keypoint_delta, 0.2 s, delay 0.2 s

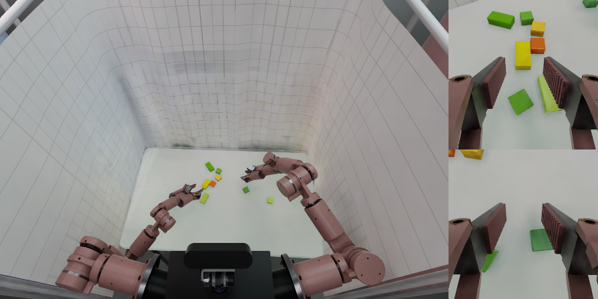R 101 1286 684, -45 83 33, 58 -1 81, 39. L -157 1262 593, 44 65 62, 82 0 -57, 42. Camera 1340, -1 83 55, 100 1 0

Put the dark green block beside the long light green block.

R537505506500502495505502502 L500500500504500497497500503
